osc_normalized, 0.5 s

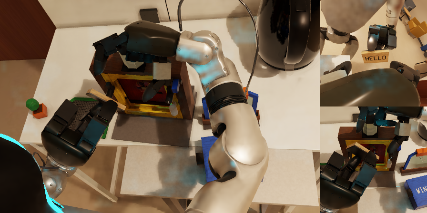R 281 23 270, -72 49 -50, 13 79 60, 79, tips -33 33 126, -33 123 124, -56 44 54. L 246 44 247, 92 -40 7, -30 -57 76, 39, tips 8 61 132, 5 108 135, 43 41 59. Camera 22 -196 708, 44 27 -86, 21 -96 -20

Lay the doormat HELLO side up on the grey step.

[0.001, 0.006, 0.006, -0.001, 0.004, -0.002, -0.80, 0.000, 0.000, 0.000, 0.000, 0.000, 0.000, 0.000, 0.000, 0.000, 0.003, -0.010, -0.005, 0.003, -0.006, -0.008, 1.00, 0.000, 0.000, 0.000, 0.000, 0.000, 0.000, 0.000, 0.000, 0.000]
